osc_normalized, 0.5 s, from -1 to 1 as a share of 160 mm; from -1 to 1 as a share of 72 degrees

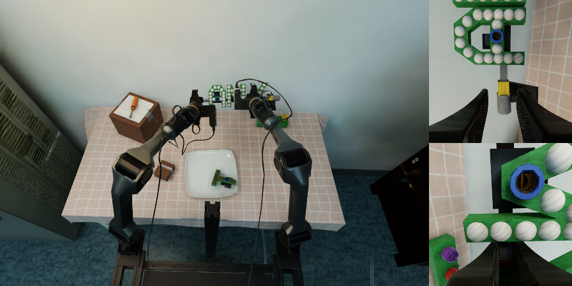R 586 -169 199, 81 6 -59, 58 5 81, 12. L 512 53 238, 82 -20 -53, -55 -5 -83, 31. Camera -190 -1 1019, 54 -1 -84, 1 -100 2

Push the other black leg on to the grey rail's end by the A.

[-0.320, -0.045, -0.277, -0.004, 0.053, -0.049, 1.00, 0.000, 0.000, 0.000, 0.000, 0.000, 0.000, 0.36]
